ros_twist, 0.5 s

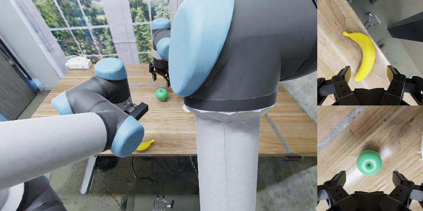R 647 11 124, -1 0 -100, -64 -77 0, 85. L 348 143 121, 1 0 -100, -82 57 0, 66. Camera 7 12 628, 68 2 -73, 1 -100 -2

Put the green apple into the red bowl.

right_twist: {linear: {x: -0.002, y: -0.003, z: -0.115}, angular: {x: 0.00, y: 0.00, z: 0.00}}
right_gripper: {position: 0.085}
left_twist: {linear: {x: 0.000, y: 0.000, z: 0.000}, angular: {x: 0.00, y: 0.00, z: 0.00}}
left_gripper: {position: 0.066}
